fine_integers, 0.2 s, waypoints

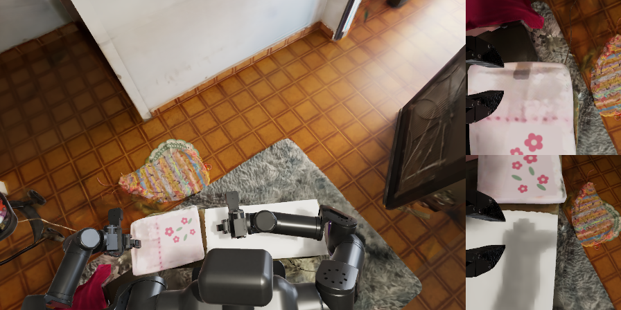R 275 41 143, 12 24 -96, 11 -97 -23, 37. L 220 451 114, 1 -1 -100, 13 -99 1, 37. Camera 68 -5 1410, 40 0 -92, -5 -100 -2
27532,4090,14316,-28958,-1408,-1990,3652,22001,45120,11389,31289,2053,75,3674

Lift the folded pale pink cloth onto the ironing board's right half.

27411,7417,12975,-28647,-1509,-2133,3615,21835,45766,10235,31354,2210,44,3561
